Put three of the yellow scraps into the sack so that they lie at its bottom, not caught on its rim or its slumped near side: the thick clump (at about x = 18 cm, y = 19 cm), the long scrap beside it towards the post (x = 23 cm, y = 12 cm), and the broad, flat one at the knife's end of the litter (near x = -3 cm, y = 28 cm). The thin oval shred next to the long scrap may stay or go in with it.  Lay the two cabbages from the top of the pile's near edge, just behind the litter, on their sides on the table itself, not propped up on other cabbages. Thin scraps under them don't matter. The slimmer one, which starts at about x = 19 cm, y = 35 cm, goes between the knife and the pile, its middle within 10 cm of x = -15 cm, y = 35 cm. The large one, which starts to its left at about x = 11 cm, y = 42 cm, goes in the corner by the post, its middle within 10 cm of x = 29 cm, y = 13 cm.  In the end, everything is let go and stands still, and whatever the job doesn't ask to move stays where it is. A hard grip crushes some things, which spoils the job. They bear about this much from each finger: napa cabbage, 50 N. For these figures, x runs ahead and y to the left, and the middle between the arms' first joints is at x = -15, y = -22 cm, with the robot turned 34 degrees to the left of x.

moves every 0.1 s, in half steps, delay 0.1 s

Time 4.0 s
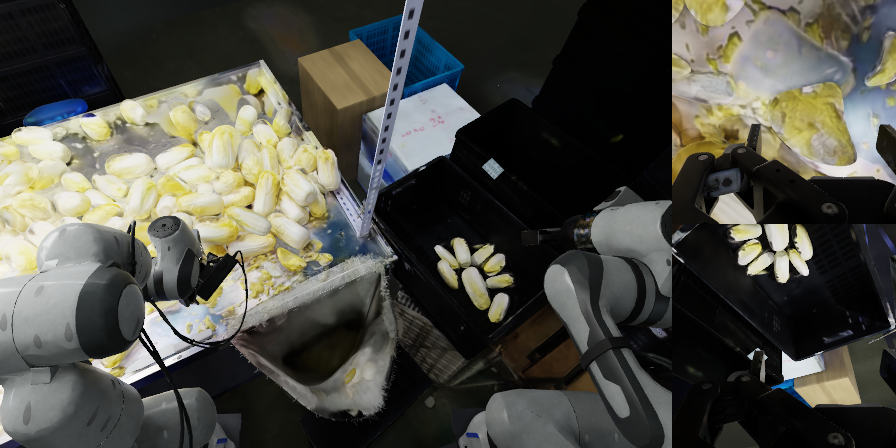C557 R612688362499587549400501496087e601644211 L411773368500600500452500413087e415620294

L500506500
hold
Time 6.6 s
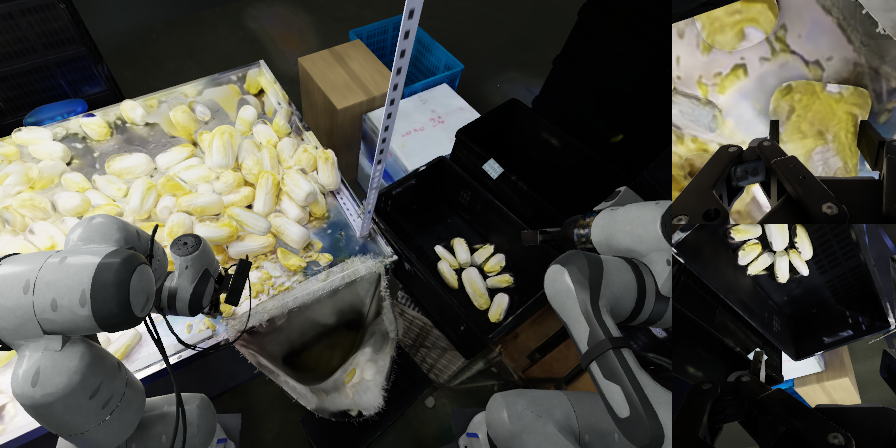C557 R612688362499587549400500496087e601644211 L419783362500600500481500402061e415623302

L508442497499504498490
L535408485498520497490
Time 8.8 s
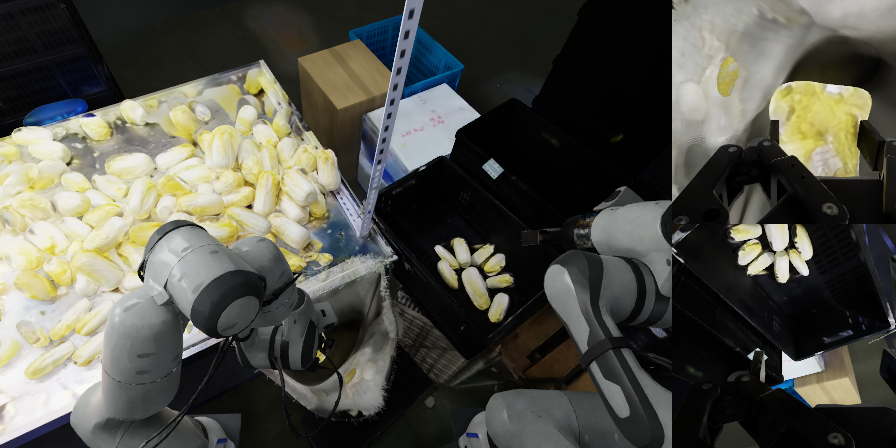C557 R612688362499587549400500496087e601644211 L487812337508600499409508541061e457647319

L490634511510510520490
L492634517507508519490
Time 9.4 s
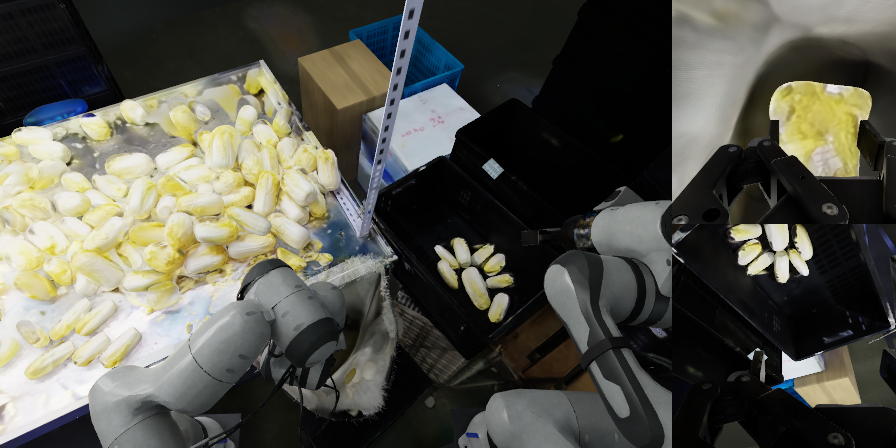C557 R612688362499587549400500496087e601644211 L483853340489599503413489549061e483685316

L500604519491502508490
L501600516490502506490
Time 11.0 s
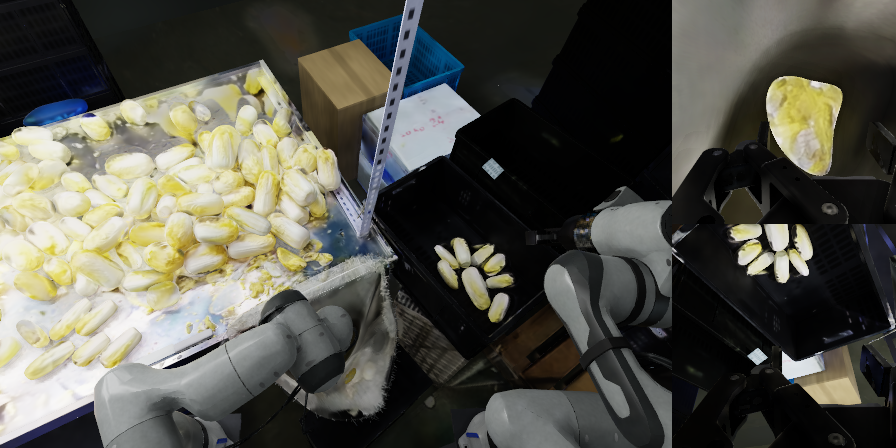C557 R612688362499587549400500496057e601644211 L482875343481598493411486544078e486706313

L480404472506470506500
L482398476506472506500
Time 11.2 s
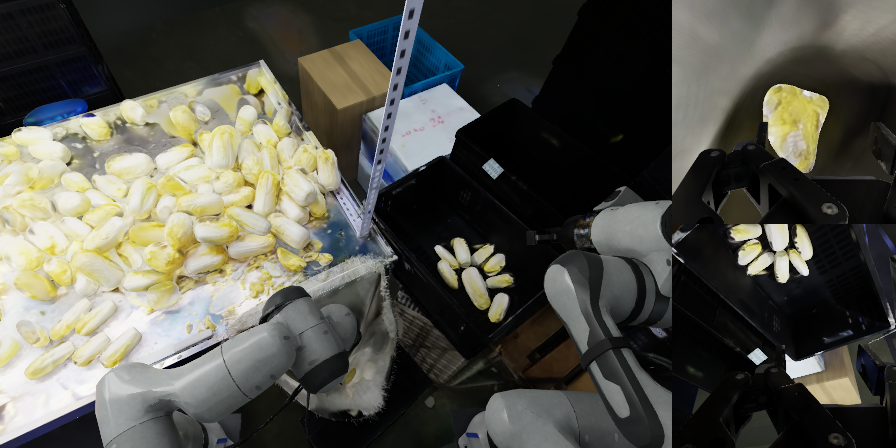C557 R612688362499587549400500496057e601644211 L480866340480598493407483534078e487697311

L485398476506474506500
L494388483503476505500
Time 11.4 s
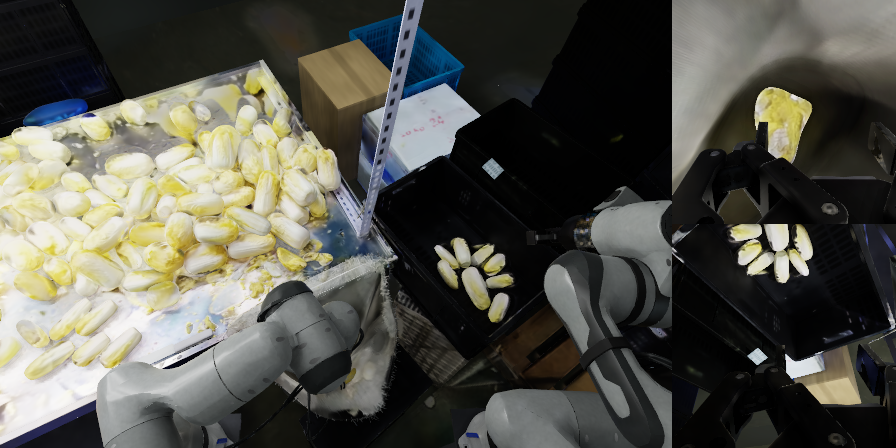C557 R612688362499587549400500496057e601644211 L479855338479597493405481524078e488687308

L498376485501476502500
L508366495499480498500
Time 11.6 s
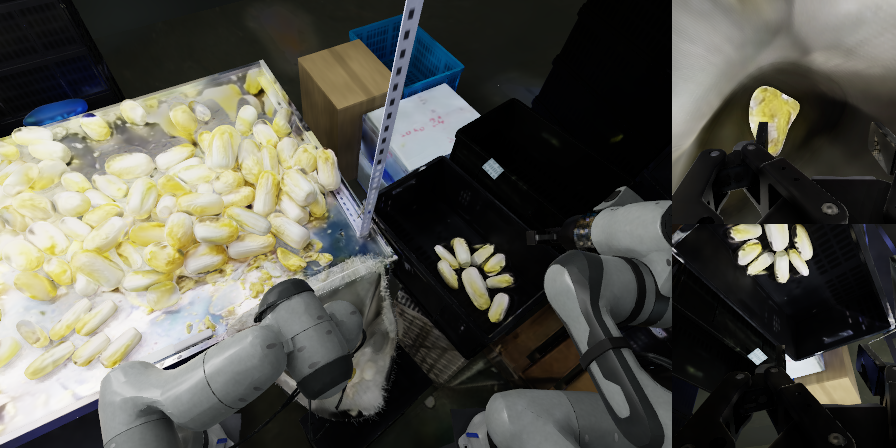C557 R612688362499587549400500496057e601644211 L479843337479597492403480515078e487675304

L513364501498484497500
R476514508499492498500 L524370508496488498500
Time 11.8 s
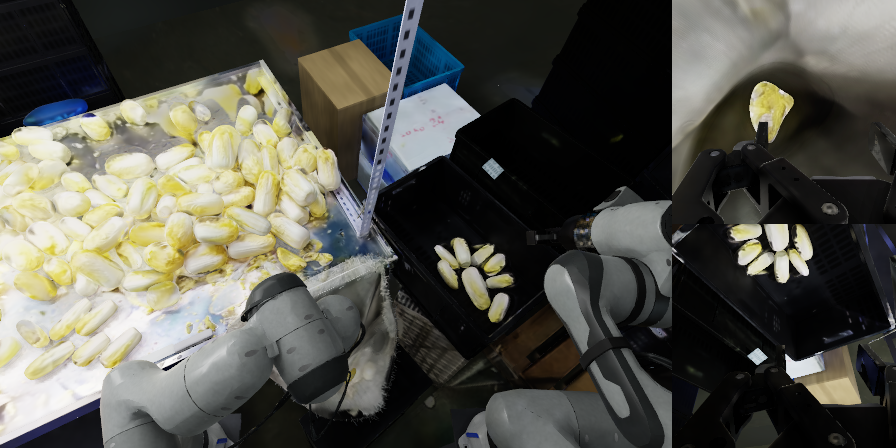C557 R612688362499587549400500496057e601644211 L481829337481598491402482510078e484662300

R452528514495484496500 L531372511495492496500
R417548526491476494500 L537374517494492494500
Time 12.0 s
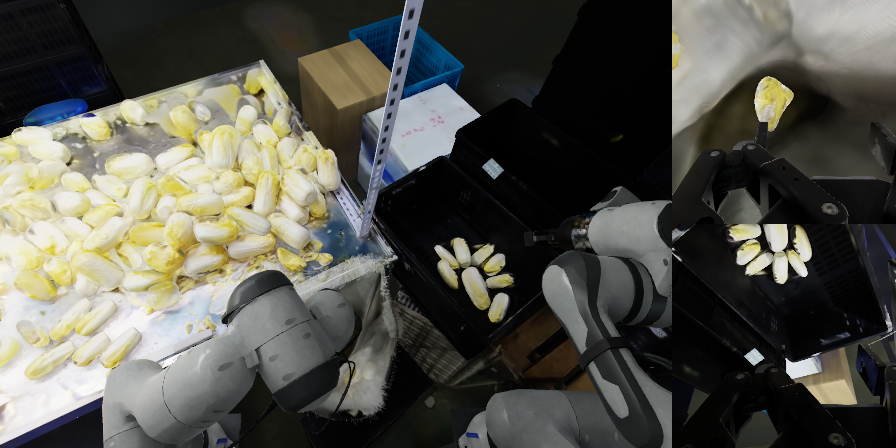C557 R608690363497588547400502490057e603643213 L485816338483598489402484507078e479651295

R403554533490470492500 L537374522493490493500
R391560537490466492500 L535374523493486497500
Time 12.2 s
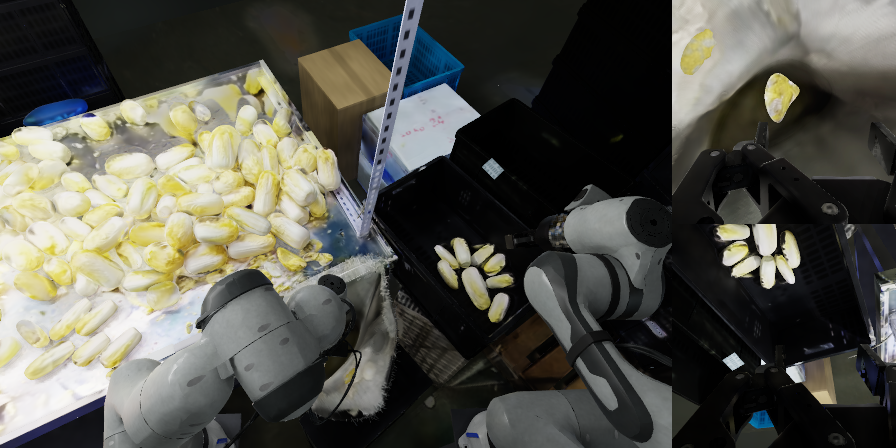C557 R598696366495590543402505479057e606638218 L489803341487598486401487503078e473642292

R391562537490466492500 L533374522494480499500
R390562536490466492500 L517376532497472502500
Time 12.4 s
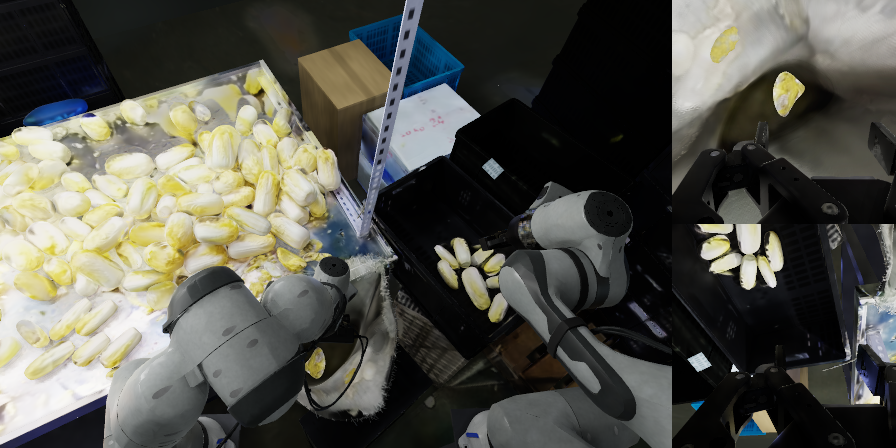C557 R587703369493592539406507467057e609632226 L493790343489598483401488496078e465634289

R390562536490464492500 L505376546499466503500
R390562536490464492500 L478388566503460505500
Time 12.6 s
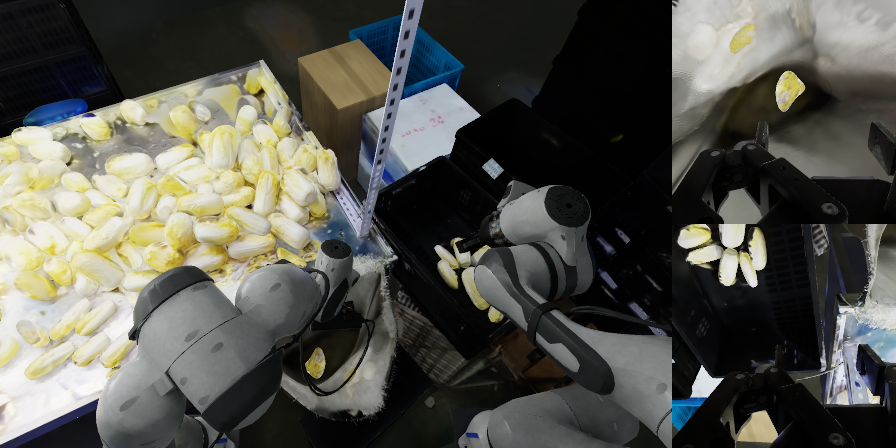C557 R575709372491593535412509454057e610625237 L493777348491598482402488484078e457629288

R391560537489466490500 L462402576506458506500
R389560537489466490500 L440424585506458506500
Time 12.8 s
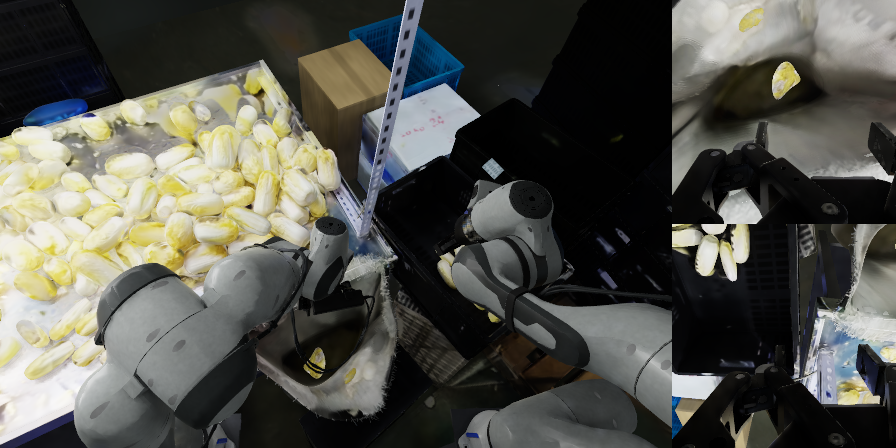C557 R564716376491595530419510442057e608620249 L490767356492598482406487468078e451625288

R390560538489466493500 L434432591508460505500
R391562537489466493500 L426444596509464504500
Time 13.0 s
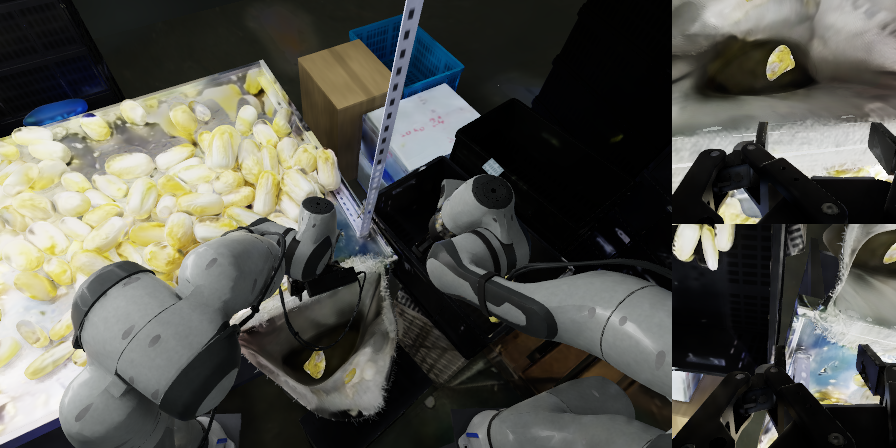C557 R553723379490596525427510432057e603617262 L483760365493598484413487453078e446624289

R391562537489466490500 L424450597509466504500
R389560537489466490500 L421458597508466502500
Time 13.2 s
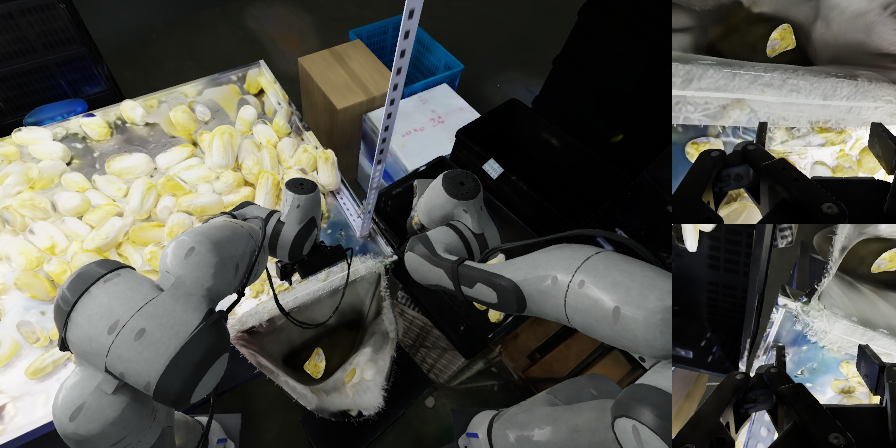C557 R541729382491598520437509423057e598616275 L475754375495599487420488442078e443623291

R391560537489464490500 L421460599508468502500
R393560536489464490500 L418468599510468501500
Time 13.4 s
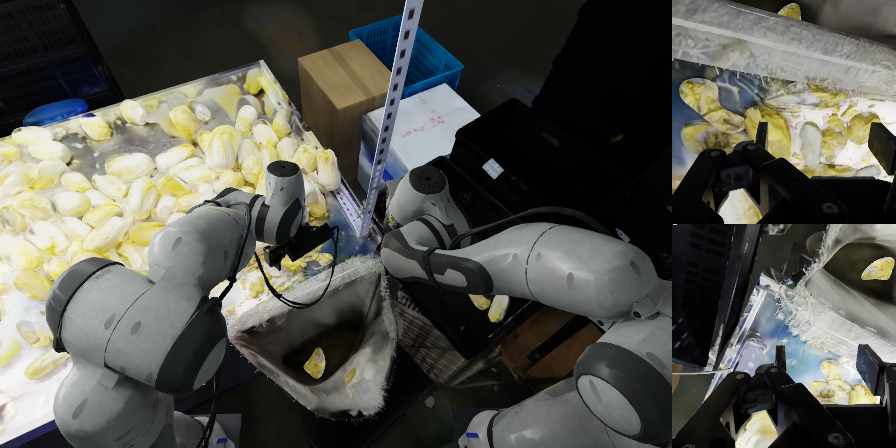C557 R530736386491599515448508415057e591618287 L466750385496599490427490432078e442623293

R391562537489466490500 L421472599509468499500
R391560537489466490500 L419476600508470497500
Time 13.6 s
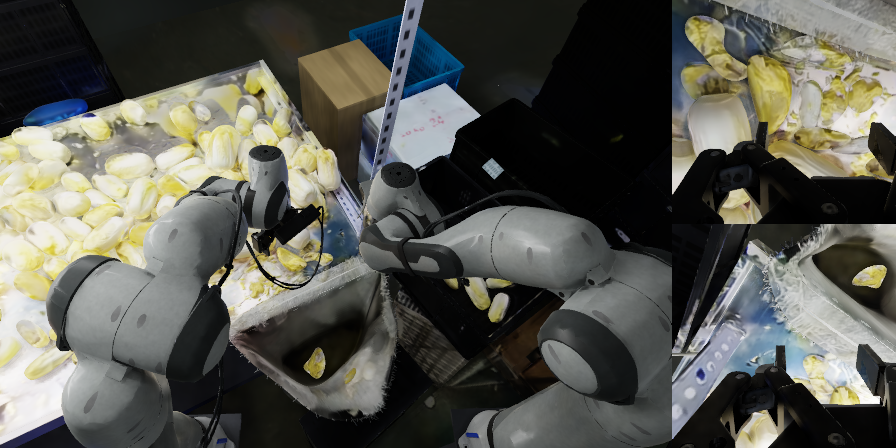C557 R519743389493599510460507409057e584622298 L457747395497600493436493423078e442625296

R392560539489466490500 L420478602508470497500
R396566537488464489500 L426486593508472497500
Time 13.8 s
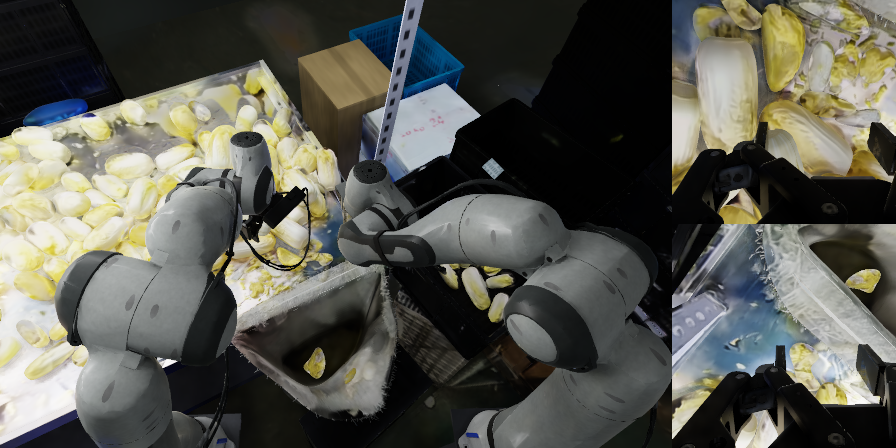C557 R508749392495600506472504404057e577628308 L448745406498600496446496416078e444627300

R398574533488462489500 L433494585506476499500
R432586526493478493500 L456508558503484498500
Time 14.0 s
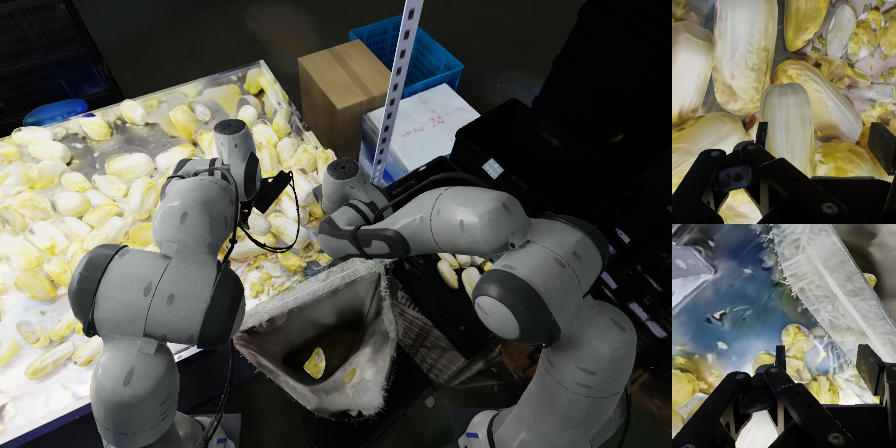C557 R497757395499600501486501401057e570636316 L441744414499600499454498411078e445630305

R461592520498494497500 L475516539503492498500
R491572508 L495512515
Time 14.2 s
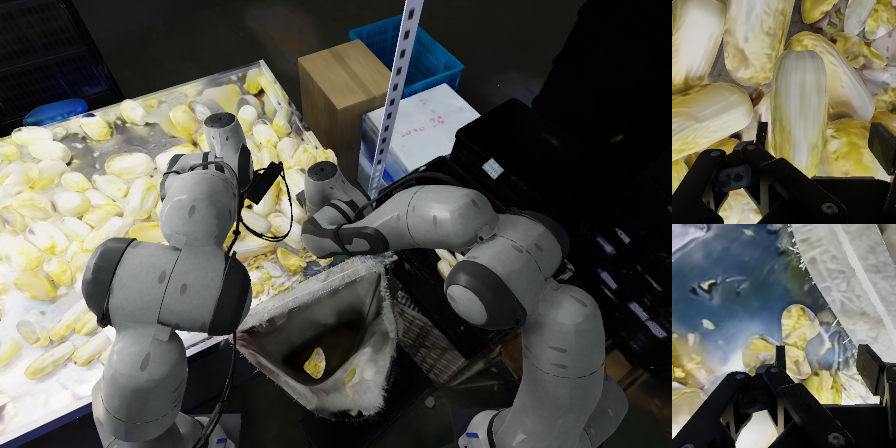C557 R493767397500600499489499401057e565643322 L438746418500600499457499410078e446632308

R496546505 L498504508
R499514503
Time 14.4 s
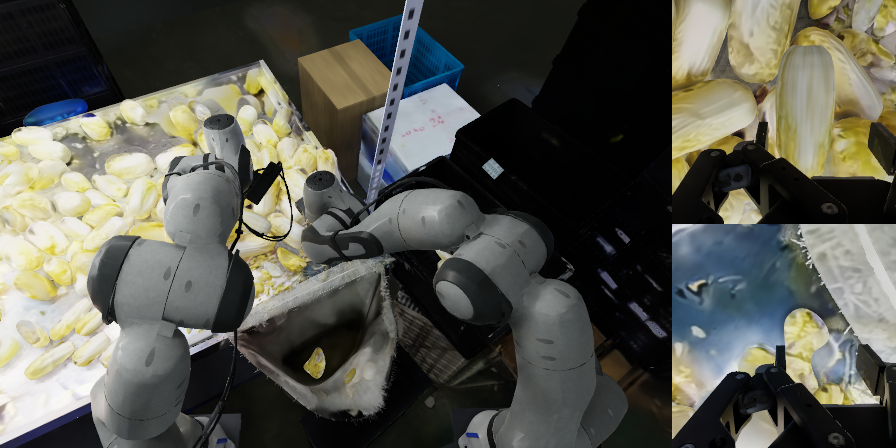C557 R492772397500600499489499401057e564645324 L438746419500600500457500410078e446632309

hold
hold
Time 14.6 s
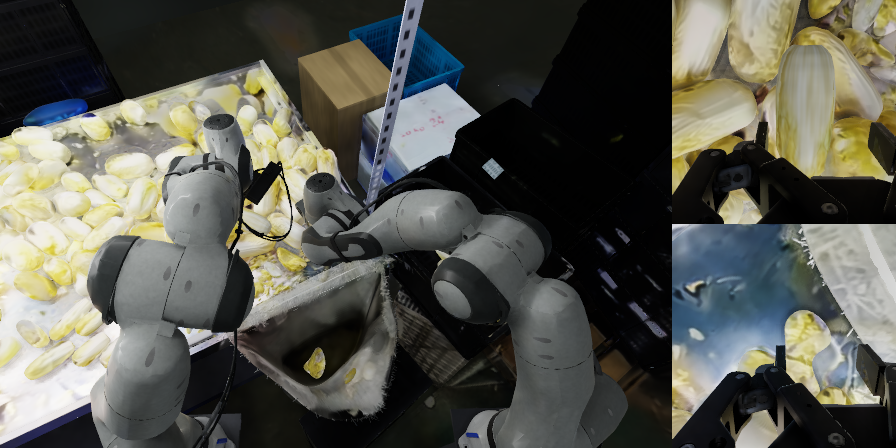C557 R492773397500600500489500401057e564646325 L438746419500600500457500410078e446632309

hold
hold
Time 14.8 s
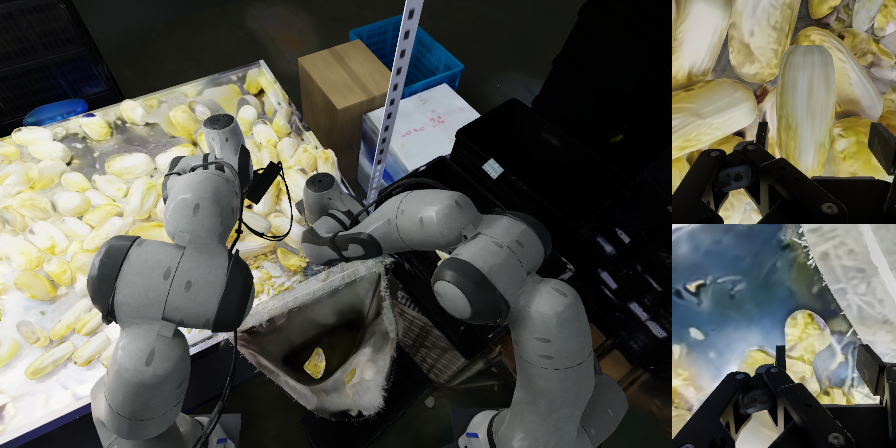C557 R492773397500600500489500401057e564646325 L438746419500600500457500410078e446632309

hold
hold
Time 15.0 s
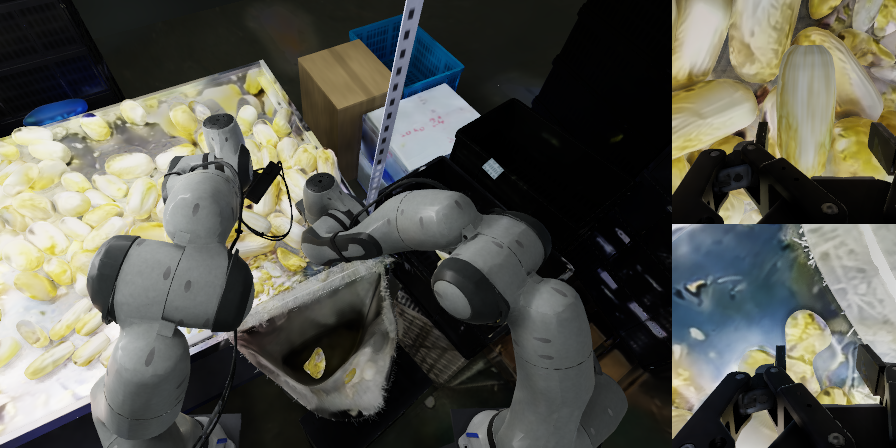C557 R492773397501600500489500401057e563646325 L438746419500600500457500410078e446633309

hold
R499518506 L499522503
R497536511500498500500 L498546504500498500500
R496544509 L497566507
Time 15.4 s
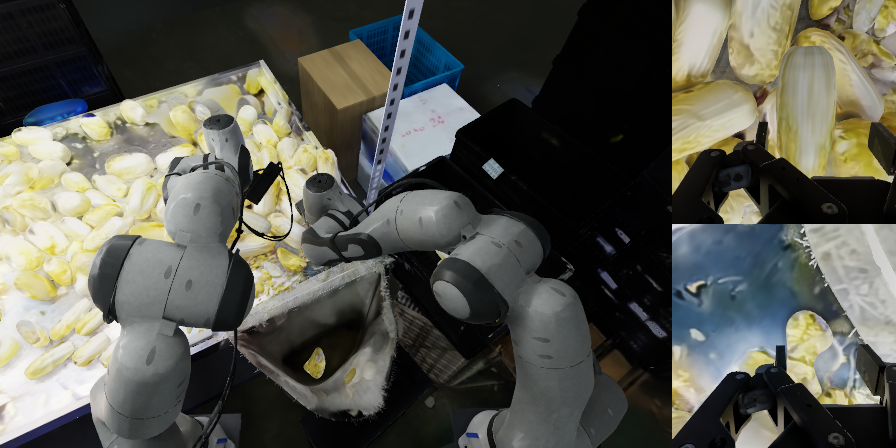C557 R492776398501600500489500401057e563648326 L437750419500600500458500409078e447634311

R498534504 L500568504
R500518500 L501552502
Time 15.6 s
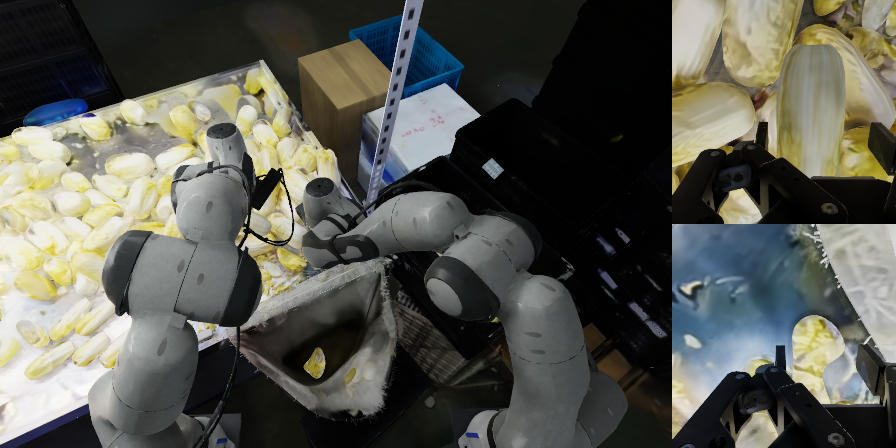C557 R492780399501600500490500401057e562650327 L438757420500600500458500409078e449637314

R500516500 L500542500
R500512500 L500528500
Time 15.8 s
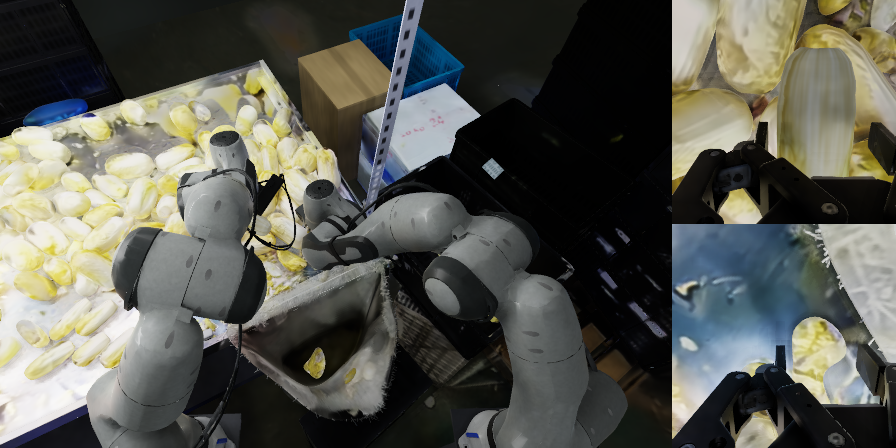C557 R492781399501600500490500401057e561651328 L437762420500600500458500409078e450639316

R498506501 L500524500
L498512501
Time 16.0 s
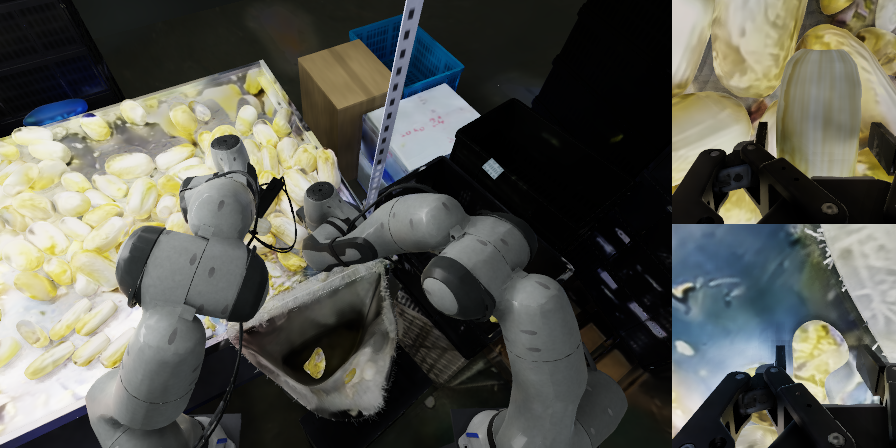C557 R492782399500600500490500401057e561651328 L438764420500600500458500409078e450640317

L498504501
hold
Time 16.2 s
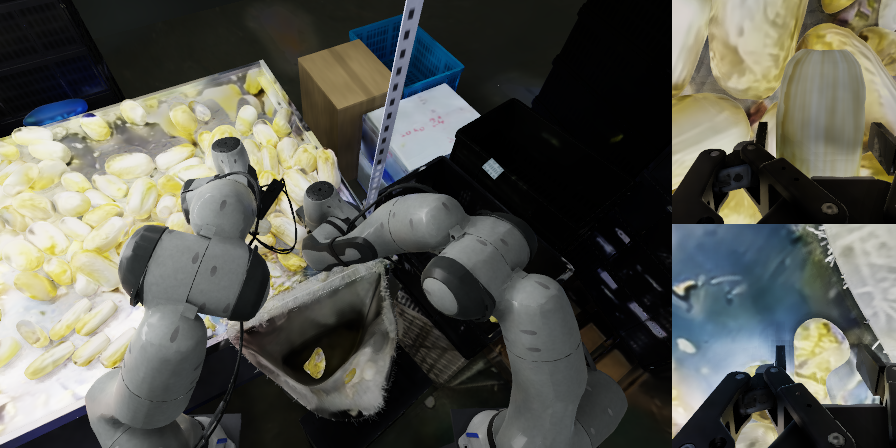C557 R492782399500600500490500401057e561652328 L437765420500600500458500409078e450640317

hold
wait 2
R500498500500500500460 L499500498500500500460
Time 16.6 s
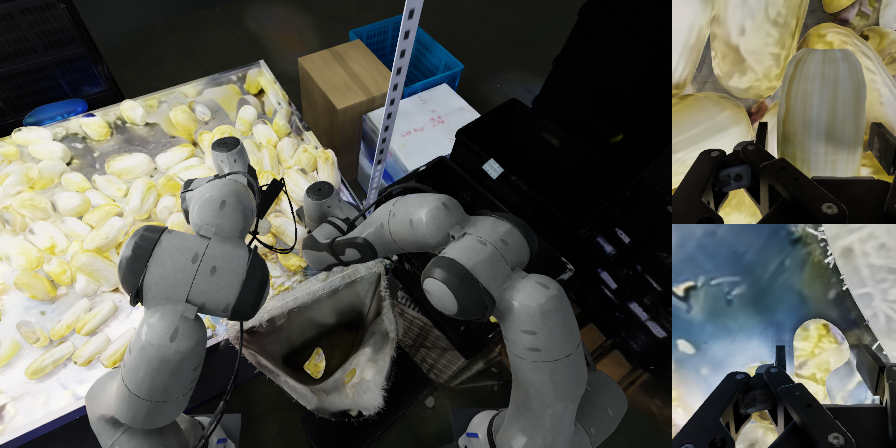C557 R492782399501600500490500401057e561652328 L437765420500600500458500409078e450640317

R500498500500500500460 L500500500500500500460
R502498499500500500460 L500500500500500500460
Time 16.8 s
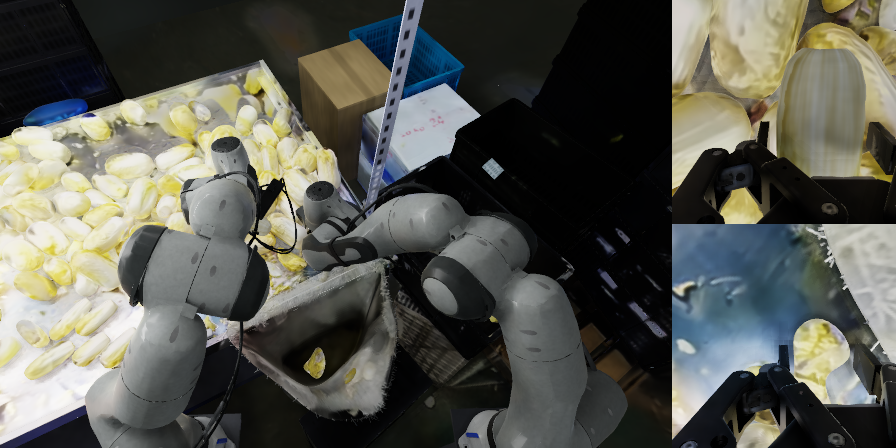C557 R492782399501600500490500401043e561651328 L437765420500600500458500409066e450640317

R502498499500500500460 L500500500500500500460
R500500500500500500467 L501500497498500501460
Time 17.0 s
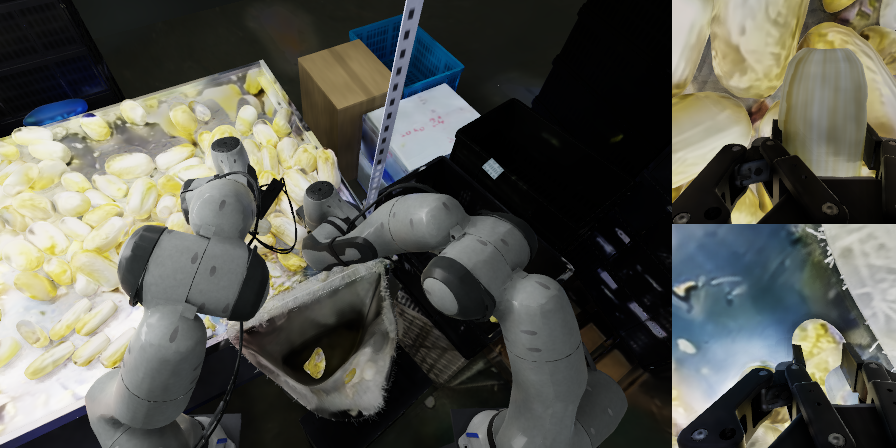C557 R492782399501600500490500401033e561651328 L437765420500600500458500409057e450640317

R500500500500500500467 L499500498498500501460
R500500500500500500467 L499500498498500501460
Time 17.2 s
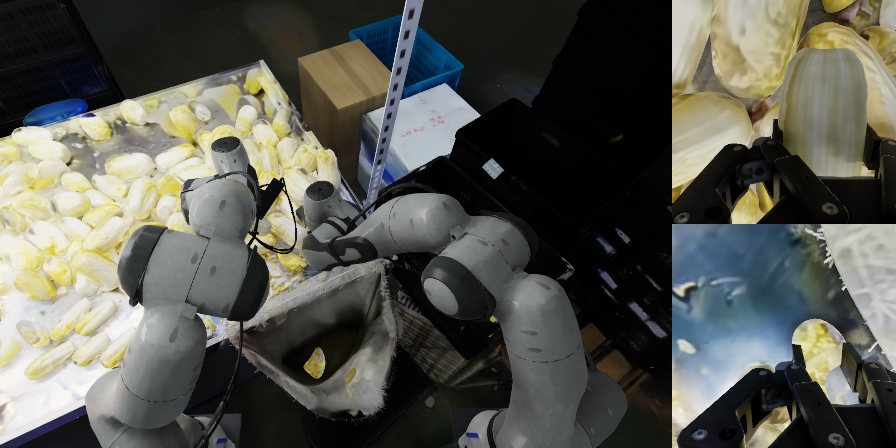C557 R492782399501600500490500401033e561651328 L437765420500600500458500409057e450640317

hold
hold
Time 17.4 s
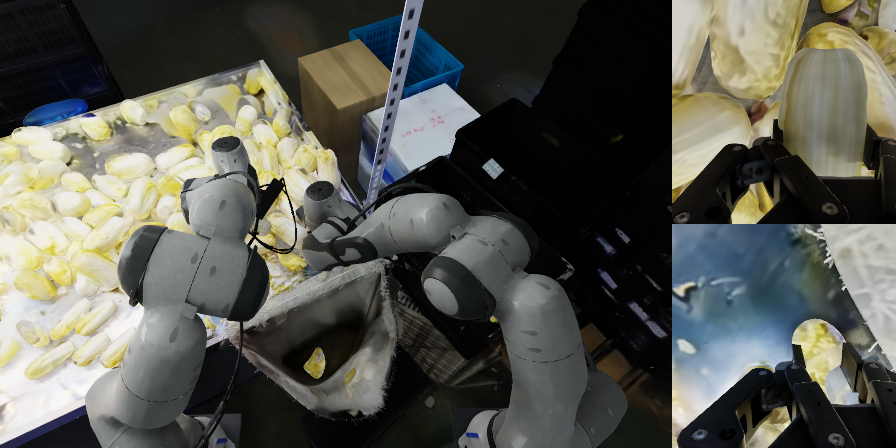C557 R492782399501600500490500401033e561651328 L437765420500600500458500409057e450640317

R500472496500502500490 L500470500
R499442494500506500490 L500438500
R499406465498524501490 L489398483502494499490
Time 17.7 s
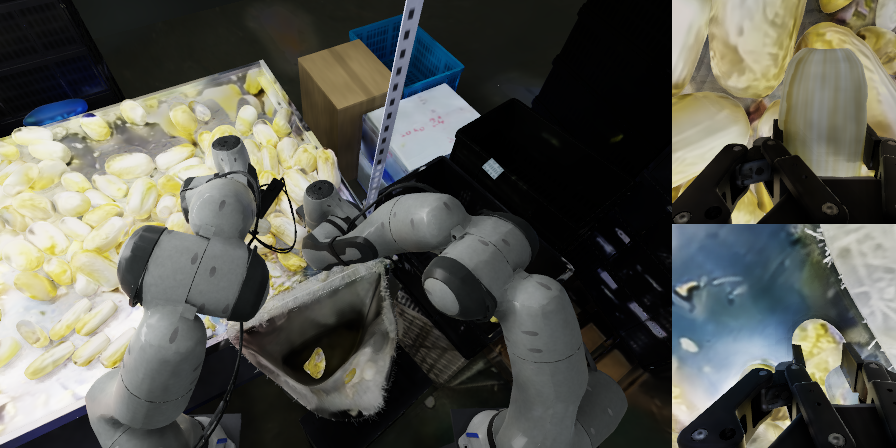C557 R492777399501600500488501401033e562648326 L437760420499600499458499409057e449638315

R498394440498540501490 L478382462502490499490
R497418417500552500490 L452436417500474500490
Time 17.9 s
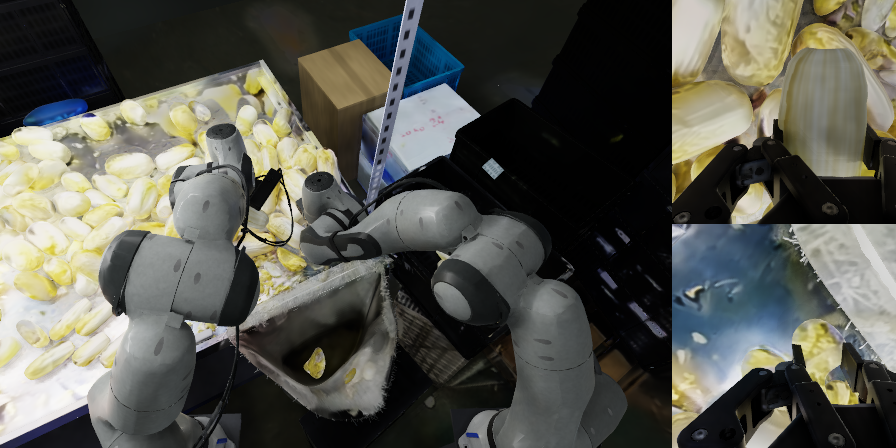C557 R491766393500600500473500404033e565641320 L435748417500600500461500408057e444632309

R497444412500558500490 L440488389500460500490
R498476414500560500490 L429528375501456502490
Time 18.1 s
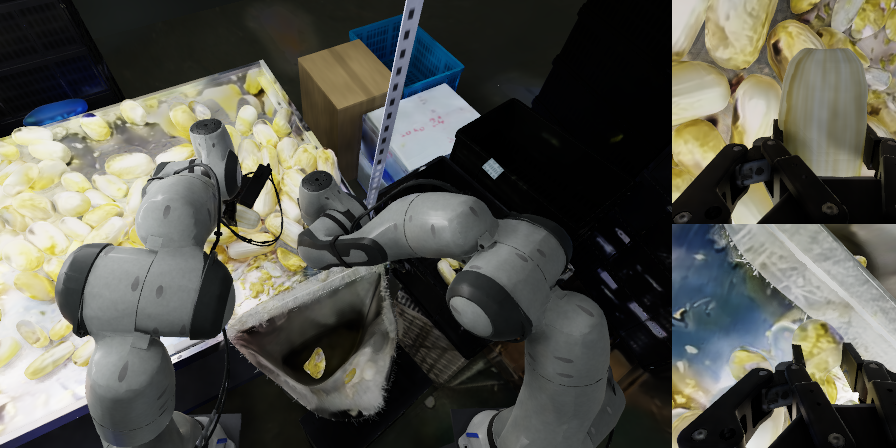C557 R491759384501600499453500412033e566635313 L428746405500600498476498403057e437625301

R498484418501562502490 L435522381504458500490
R497494417501562502490 L436516382504460500490
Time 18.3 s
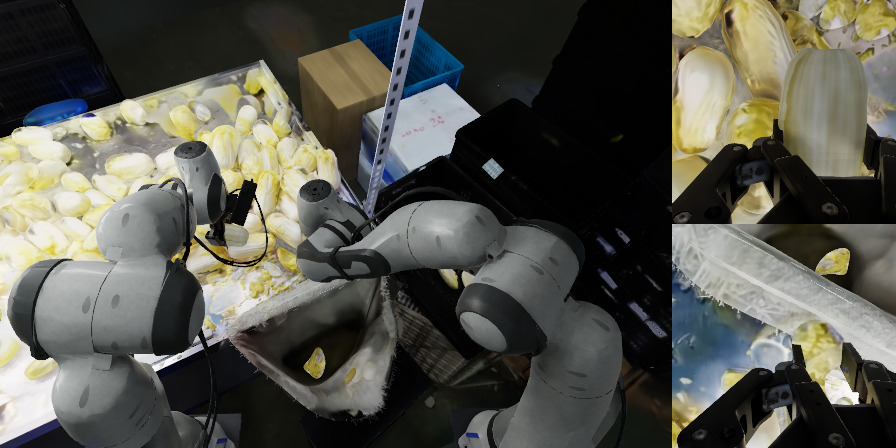C557 R491757376500600500434500425033e567631308 L422749393500600498492498400057e425620293

R496500418500560500490 L431518383504460500490
R496512422500560500490 L433518382503460501490
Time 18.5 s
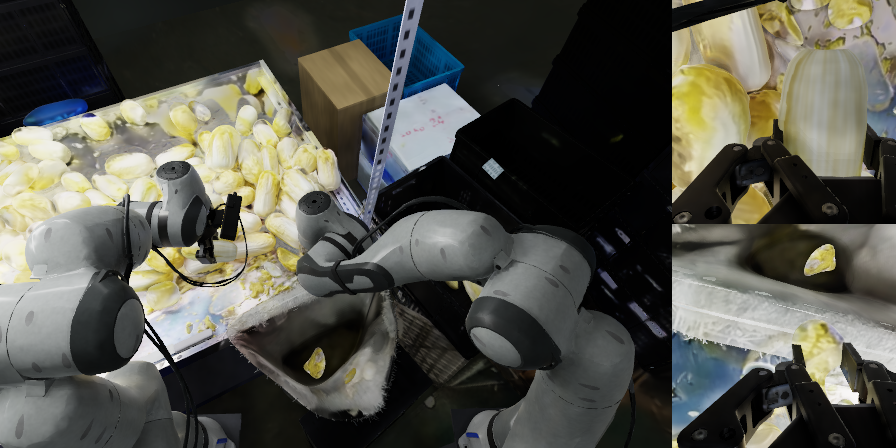C557 R490757367500600499419500442033e568629304 L415752380500600499507499400057e408619284

R495516425502562499490 L429518384503460501490
R498530426503562501490 L441530395503460501490
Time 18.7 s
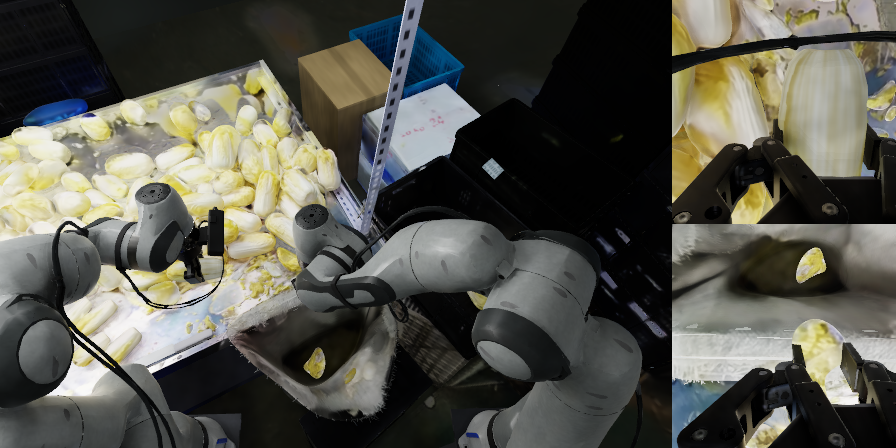C557 R490759359501600499407500462033e568628300 L406754367500600498523498403057e396619273

R498538428501560502490 L450540406503460501490
R498560440501560502490 L469564444503478501490
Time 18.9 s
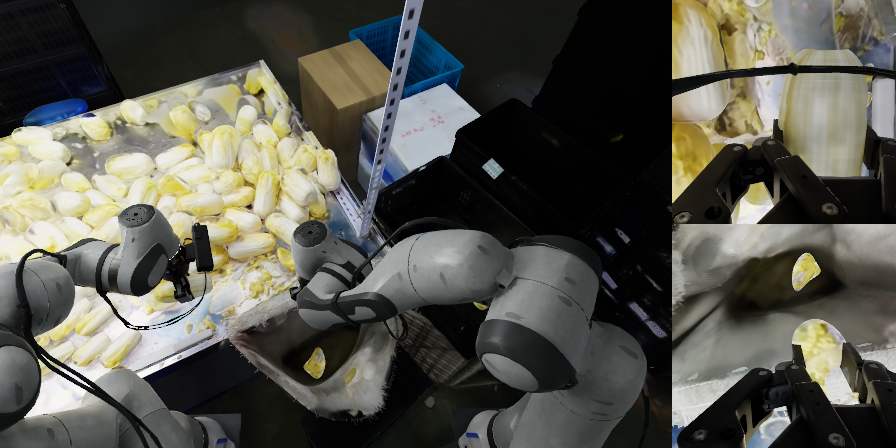C557 R489763351501600500401501484033e567627298 L401758357500600498537498407057e394620267

R498576447500562500490 L484580475
R493608459500554500490 L497580502
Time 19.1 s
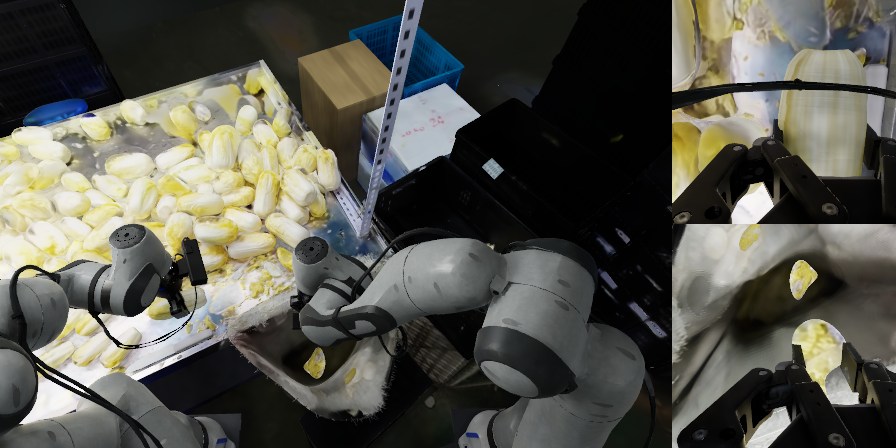C557 R490770346501600500400501507033e564629298 L399766352500600499539499408057e398619272

R492628472501546502490 L501568509
R495638492504536502490 L504542510
